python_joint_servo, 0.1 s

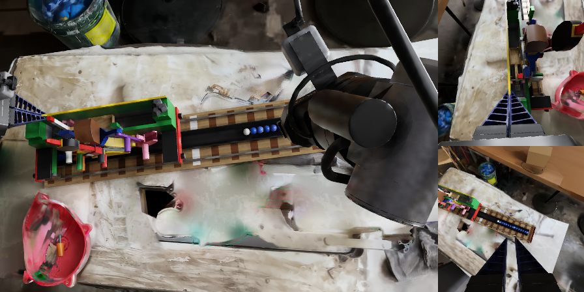R joints -61 -97 70 -135 -59 40 -48, 367 -230 277, 50 29 -82, 50 -87 0, 19. L joints -56 62 -76 -51 -42 -57 16, 414 296 117, 8 -57 -82, -99 -12 -1, 4. Camera 142 -205 855, 26 17 -95, 3 -99 -17
right.servo_j([-1.070, -1.691, 1.227, -2.357, -1.025, 0.691, -0.829])
right.gripper.move(0.019)
left.servo_j([-0.973, 1.085, -1.318, -0.889, -0.740, -1.001, 0.276])
left.gripper.move(0.004)

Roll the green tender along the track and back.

left.servo_j([-0.966, 1.083, -1.312, -0.845, -0.733, -1.030, 0.303])
left.gripper.move(0.000)
